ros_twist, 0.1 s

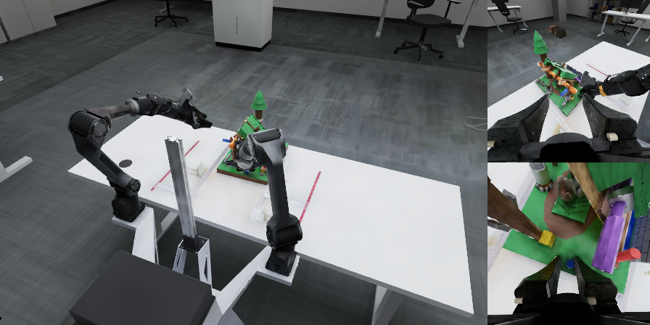R 365 -19 46, 47 19 -86, 37 -93 0, 24. L 322 132 279, 63 -57 -52, -68 -74 -1, 59. Camera -614 -423 926, 72 31 -62, 38 -92 -1

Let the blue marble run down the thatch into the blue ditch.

right_twist: {linear: {x: 0.003, y: 0.004, z: 0.000}, angular: {x: 0.00, y: 0.00, z: 0.00}}
right_gripper: {position: 0.023}
left_twist: {linear: {x: 0.000, y: 0.000, z: 0.000}, angular: {x: 0.00, y: 0.00, z: 0.00}}
left_gripper: {position: 0.060}
